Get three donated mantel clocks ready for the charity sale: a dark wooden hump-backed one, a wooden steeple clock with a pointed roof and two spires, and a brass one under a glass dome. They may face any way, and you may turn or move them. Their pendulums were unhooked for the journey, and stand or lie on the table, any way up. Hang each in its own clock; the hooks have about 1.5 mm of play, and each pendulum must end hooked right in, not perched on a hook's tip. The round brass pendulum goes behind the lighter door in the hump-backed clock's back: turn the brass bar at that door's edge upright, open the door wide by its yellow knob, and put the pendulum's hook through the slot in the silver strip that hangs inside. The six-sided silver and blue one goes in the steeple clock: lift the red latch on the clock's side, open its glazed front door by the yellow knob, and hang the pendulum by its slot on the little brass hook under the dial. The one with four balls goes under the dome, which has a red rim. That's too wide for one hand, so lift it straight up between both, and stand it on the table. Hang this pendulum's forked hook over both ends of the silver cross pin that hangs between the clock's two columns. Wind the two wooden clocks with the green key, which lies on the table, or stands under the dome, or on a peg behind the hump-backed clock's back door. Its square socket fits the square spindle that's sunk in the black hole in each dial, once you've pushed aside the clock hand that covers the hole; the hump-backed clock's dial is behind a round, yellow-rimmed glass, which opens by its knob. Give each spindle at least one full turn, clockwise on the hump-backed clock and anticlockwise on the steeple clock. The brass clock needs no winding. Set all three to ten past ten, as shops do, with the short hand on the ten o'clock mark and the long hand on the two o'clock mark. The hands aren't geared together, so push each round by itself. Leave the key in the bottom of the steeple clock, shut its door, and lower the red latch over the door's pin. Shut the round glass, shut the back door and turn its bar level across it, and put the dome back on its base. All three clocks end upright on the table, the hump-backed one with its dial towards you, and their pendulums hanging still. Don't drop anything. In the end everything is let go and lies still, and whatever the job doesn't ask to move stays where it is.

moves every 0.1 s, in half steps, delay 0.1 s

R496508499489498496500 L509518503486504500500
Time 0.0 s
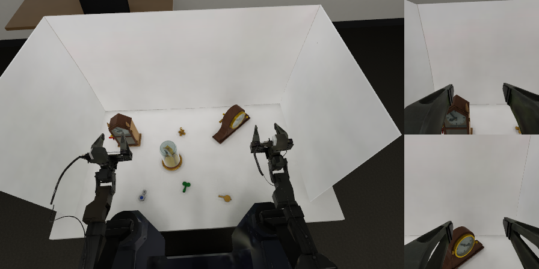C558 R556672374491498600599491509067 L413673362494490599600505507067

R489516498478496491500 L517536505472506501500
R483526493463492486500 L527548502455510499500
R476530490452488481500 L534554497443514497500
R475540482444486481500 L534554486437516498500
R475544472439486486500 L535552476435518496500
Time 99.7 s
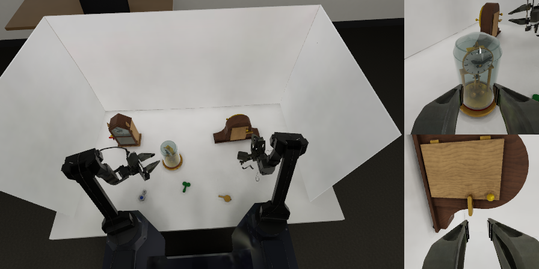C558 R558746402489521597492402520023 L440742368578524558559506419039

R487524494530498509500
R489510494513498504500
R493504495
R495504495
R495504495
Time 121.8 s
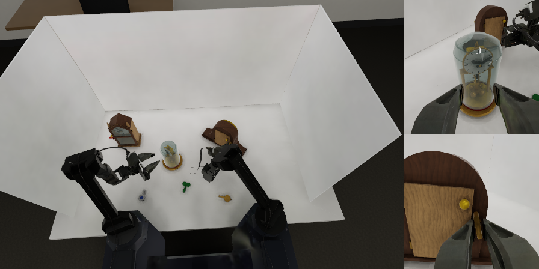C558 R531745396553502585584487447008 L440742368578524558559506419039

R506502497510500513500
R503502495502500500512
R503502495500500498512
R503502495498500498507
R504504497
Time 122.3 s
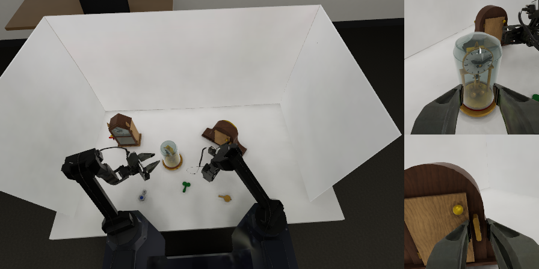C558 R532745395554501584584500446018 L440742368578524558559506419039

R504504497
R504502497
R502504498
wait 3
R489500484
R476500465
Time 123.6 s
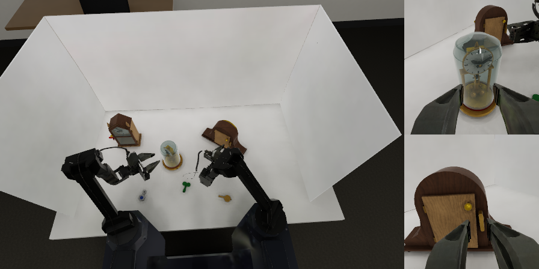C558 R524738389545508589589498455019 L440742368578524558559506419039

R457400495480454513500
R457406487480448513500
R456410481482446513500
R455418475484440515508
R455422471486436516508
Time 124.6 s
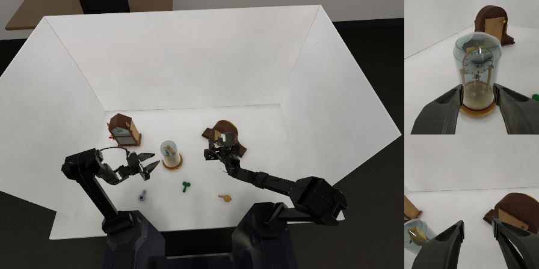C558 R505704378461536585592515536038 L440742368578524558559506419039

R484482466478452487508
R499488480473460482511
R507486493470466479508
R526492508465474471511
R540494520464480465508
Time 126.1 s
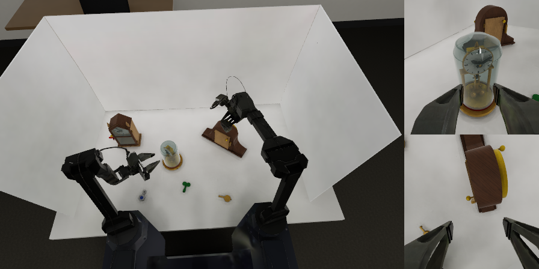C558 R527717399493600501565504575066 L440742368578524558559506419039

R467532558494472489500
R477506530499486496500
R488490516
R490488512
R489488510
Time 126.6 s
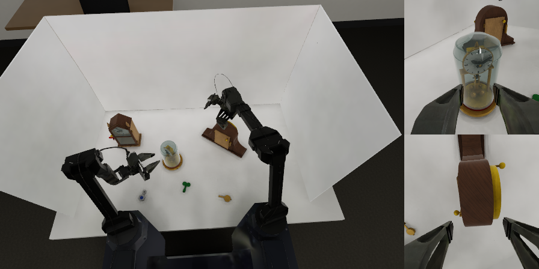C558 R524724407501600494555504583066 L440742368578524558559506419039

R489488510
R491492508
R493494505
R496496503
hold
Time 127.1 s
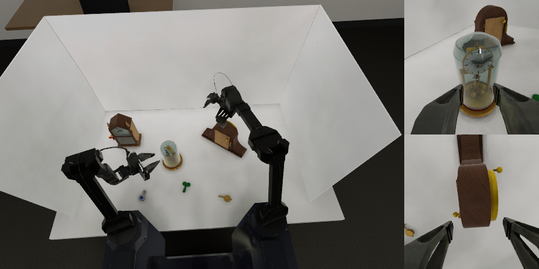C558 R523722408500600496554503584066 L440742368578524558559506419039

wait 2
R500512498
R498524498500496500500
R497526496
R499530494
R501528494
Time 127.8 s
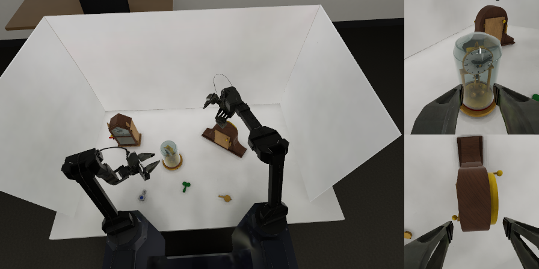C558 R522724409499600497553503585066 L440742368578524558559506419039

R503528491
R503522493
R503522493
R503524493
R503526493
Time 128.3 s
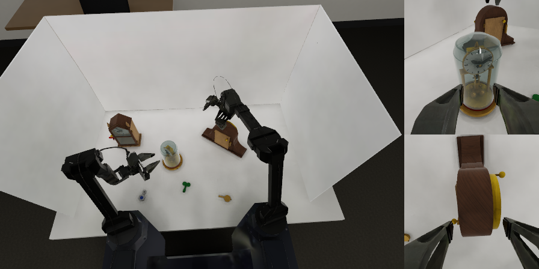C558 R522727409499600497552503585066 L440742368578524558559506419039

R503522491
R503516493
R503514493
R503512493
R503512493
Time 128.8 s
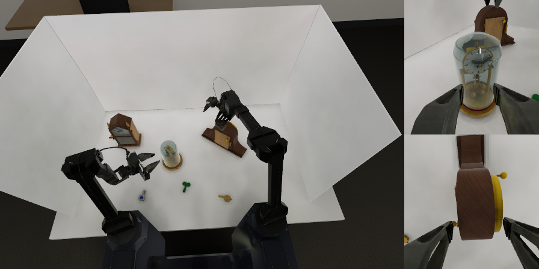C558 R522729409499600497552503585066 L440742368578524558559506419039

R503510493
R503508493
R501504496
hold
hold
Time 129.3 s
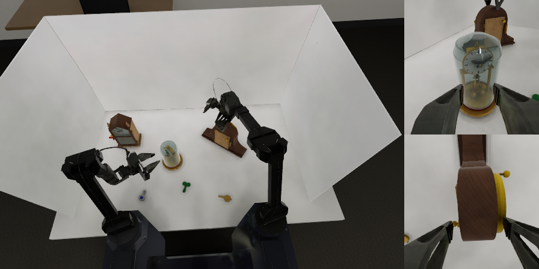C558 R522731408500600496552503585066 L440742368578524558559506419039

hold
hold
R500500500500500500471
R500498500500500500471
R500498502500500500482
R500498500500500500489
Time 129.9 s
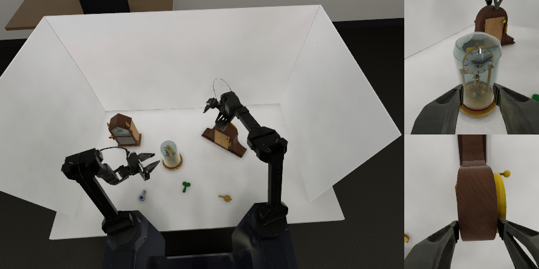C558 R522731408500600496552503585050 L440742368578524558559506419039

R500500502500500500489
R500500500500500502489
R500500500
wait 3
R500488502
R502480502500498500490
R518478513500478500490
R535476527502460500490
R549478541504450501490
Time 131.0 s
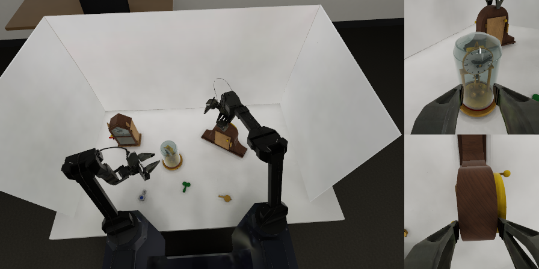C558 R523730407500600493544506590050 L440742368578524558559506419039

R560480547506448501490
R560480547506448501490
R556480546506446501490
R554482546506446501490
R556482544506446501490
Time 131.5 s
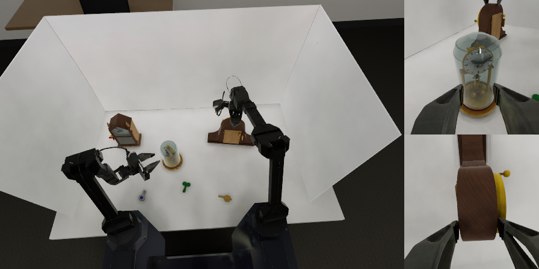C558 R534730413500600493501507600050 L440742368578524558559506419039

R540488532506468499490
R522494521506488499490
R508498515
R504504512
R504504512
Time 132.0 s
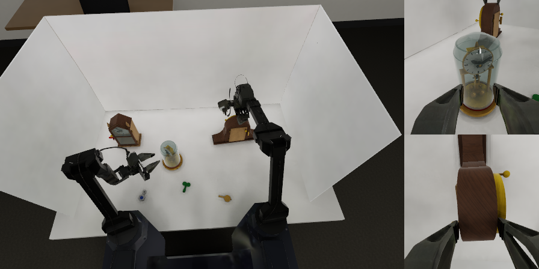C558 R540730415501600493483507598050 L440742368578524558559506419039

R502502512
R506502511
R506502509
R504502510504500499518
R504502510504500499518
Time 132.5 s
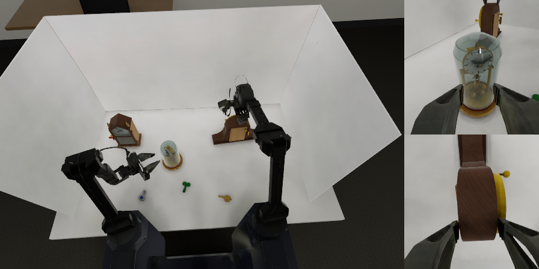C558 R540730416501600494482506598052 L440742368578524558559506419039

R503502506502500500513
R504500501
R504500501
R504500501
hold
R504500501
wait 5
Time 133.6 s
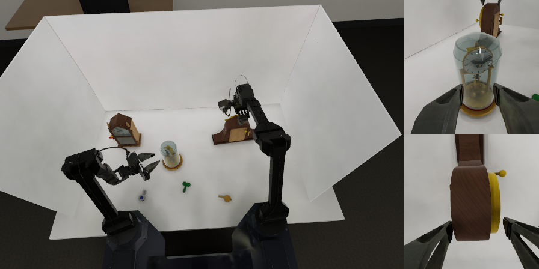C558 R540731417501600495482505598067 L440742368578524558559506419039

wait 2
R501486496
R501472492
R500450490
R499426492
R493432483517506503500
R488450474529512505500
R482470466540514510500
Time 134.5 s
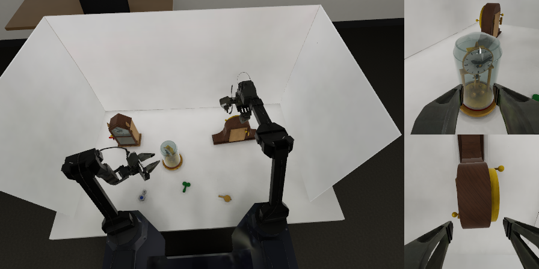C558 R542723415500600499484501599067 L440742368578524558559506419039

R476484461543512513500
R468486463550506518488
R460484464554504522488
R461480470558500521484
R463480474560500521490
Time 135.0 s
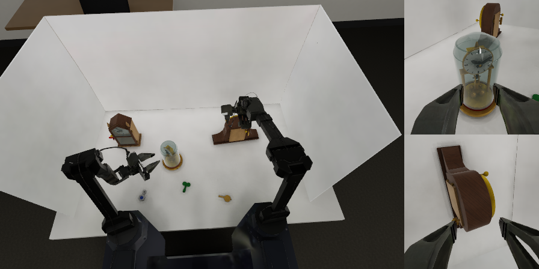C558 R538719410490593535493464593054 L440742368578524558559506419039

R472484476559498517486
R478490479557500515491
R491500483552502510487
R499510482550506506491
R515528481545510501494
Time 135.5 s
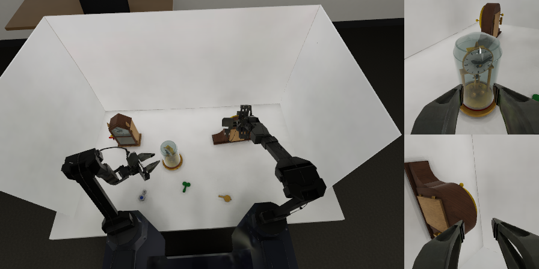C558 R536716409482567572499427568033 L440742368578524558559506419039

R525546478540512496500
R538568470529518493500
R543592465518520489500
R546606456508518487500
R546612448502516486500
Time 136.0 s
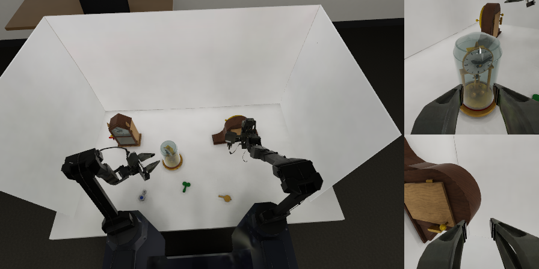C558 R545726406495546589500411546030 L440742368578524558559506419039

R530580459496510490500
R512544474495504495500
R501524484
R497520484
R497520484
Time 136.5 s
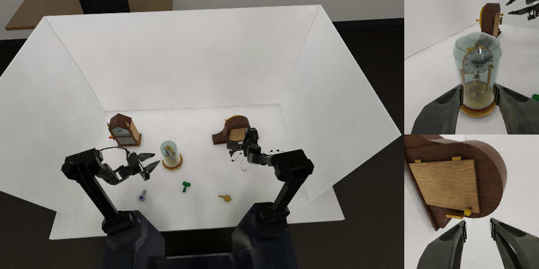C558 R550736402502544590497410544030 L440742368578524558559506419039

R497520484
R498514488
R497508492
R495504497
R496502499
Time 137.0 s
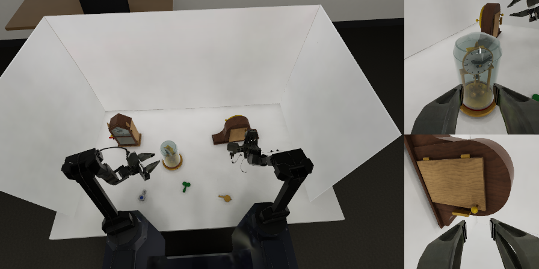C558 R550738400503546589497411546030 L440742368578524558559506419039

hold
hold
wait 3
R500508514
R500516524500502500500
R502514534
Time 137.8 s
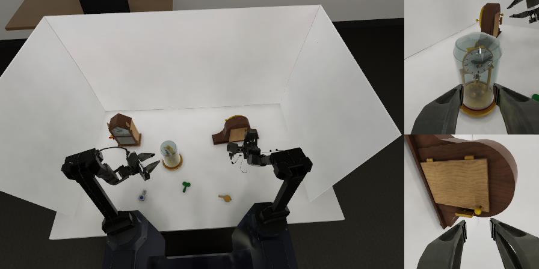C558 R549740400502547588497412547030 L440742368578524558559506419039

R503504530
R504500528504502501494
R504498528504502499494
R506498527
R506496525
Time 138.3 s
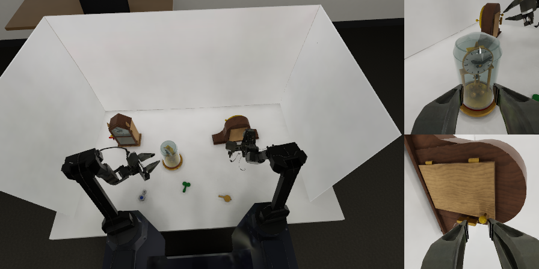C558 R549743404502547588498412547024 L440742368578524558559506419039

R506498525
R506498525
R508502523
R508504515
R509508509
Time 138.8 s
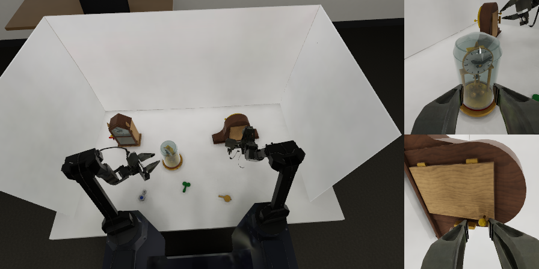C558 R548742408502545589498411545024 L440742368578524558559506419039

R509510505496502501484
R509510505496502501484
R511510502496502501490
R508520497494502501500
R510520498492502501500
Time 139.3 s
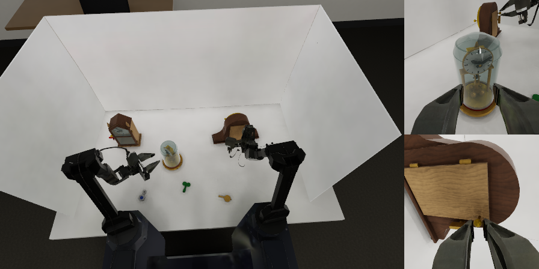C558 R548740410502543590498410543011 L440742368578524558559506419039

R510520496492502499500
R510520496492502499500
R510520496492502499500
R510520496492502499500
R510520496492502499500
R510520496492502499500
R510520496492502499500
R510520496492502499500
R510520496492502499500
R510520496492502499500
R510520484492508501500
R510520472492512499500
R504520451492520499500
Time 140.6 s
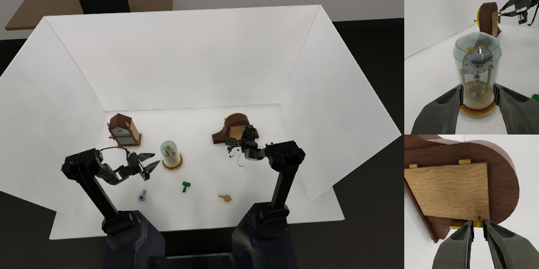C558 R548740409503543590499410543010 L440742368578524558559506419039

R502518437494524499500
R485510435496526501500
R473508433496526499500
R460508440496528499500
R448508444496526499500
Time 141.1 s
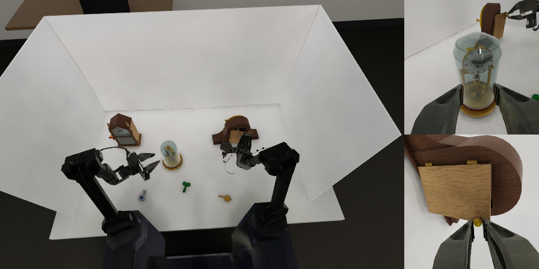C558 R546742398520544588507410543010 L440742368578524558559506419039

R438508453496526501500
R434508466496526501500
R428508481496526503500
R421508490496524503500
R441508497496512503500
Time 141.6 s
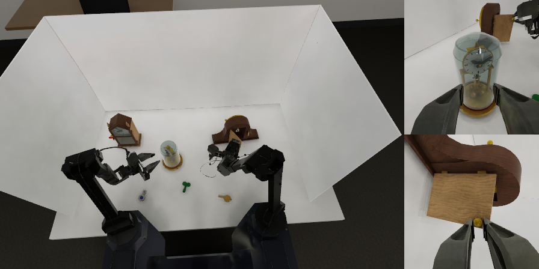C558 R535741390539544581515410541010 L440742368578524558559506419039

R446508505496512503500
R458508513496516503500
R458508515496516503500
R474508512496510503500
R484510515496510503500
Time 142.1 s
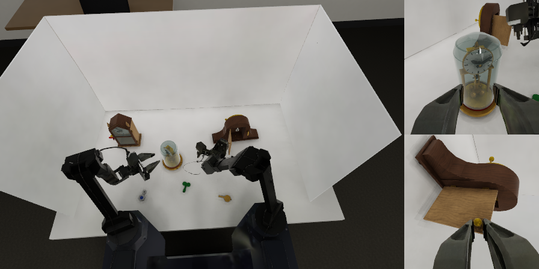C558 R524741391546544577519410540009 L440742368578524558559506419039

R487508518496512503500
R489508520498512502500
R495508521498510502500
R499508520496510501500
R501508520496512501500
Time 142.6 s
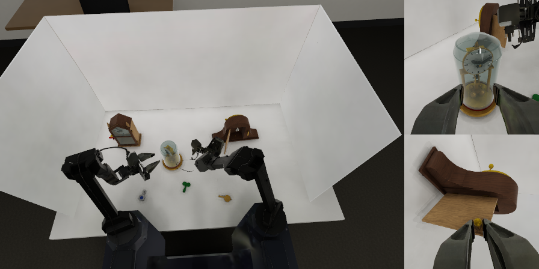C558 R519741393550543575521410538009 L440742368578524558559506419039

R503508520496512501500
R507508517496510503500
R510508515496508503524
R516510512496508503524
R516504512498506502514
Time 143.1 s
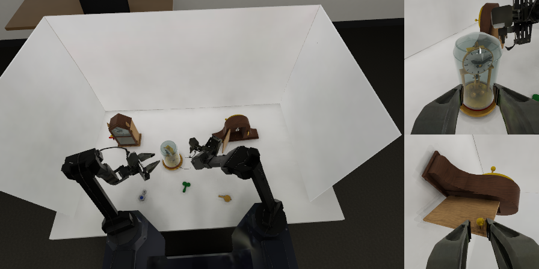C558 R517743394553544572523411539024 L440742368578524558559506419039

R504494513
R496492511
R495492509
R497492507
R499494504
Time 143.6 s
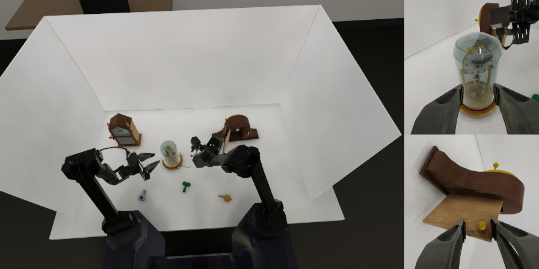C558 R519744395554545571524411539032 L440742368578524558559506419039

R498494502
R498496502
R498496500
R500496502
R500496502
hold
R500496500
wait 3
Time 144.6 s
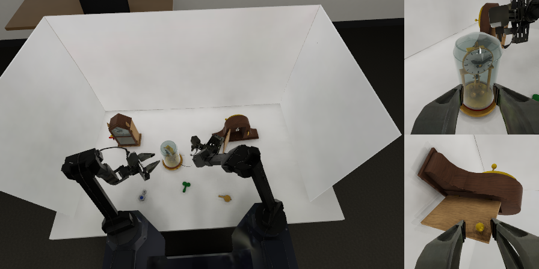C558 R519743396554545571524411538032 L440742368578524558559506419039

hold
R489492484
R477482469
R467478457
R461478450500496498500
R469508436499474496500
R480540424497452494500
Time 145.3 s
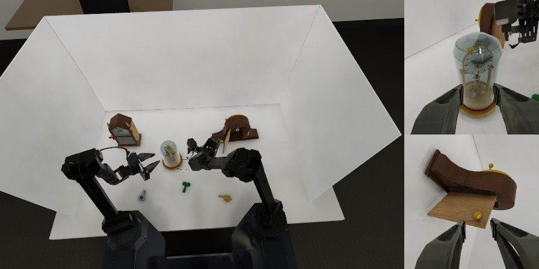C558 R514739389552545572523411538032 L440742368578524558559506419039

R494564414490438504500
R502570415485432510500
R509570416475438522500
R511568415466444528500
R510562413457456535508
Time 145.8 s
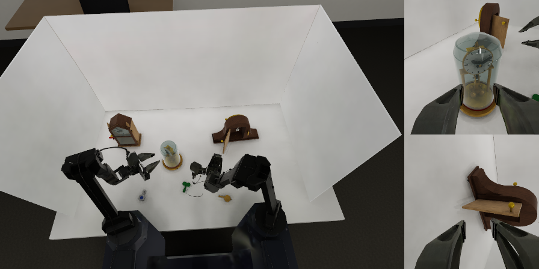C558 R510750372512555583514417553032 L440742368578524558559506419039

R512556411449464537508
R514546413443476536508
R513540415440484532500
R513530419439492526506
R514526423436494520504
